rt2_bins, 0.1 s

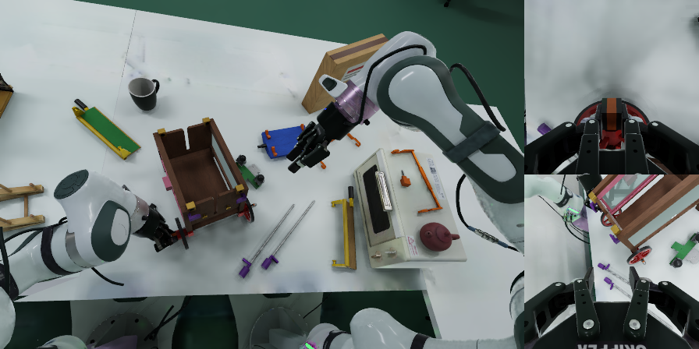R 449 -175 325, -37 51 -78, 86 -13 -49, 51. L 323 120 56, -9 -43 -90, 88 39 -27, 23. Camera 150 11 868, 43 -18 -89, -2 -98 19

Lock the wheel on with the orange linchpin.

0 128 119 143 120 130 119 104 128 128 128 128 128 128 254
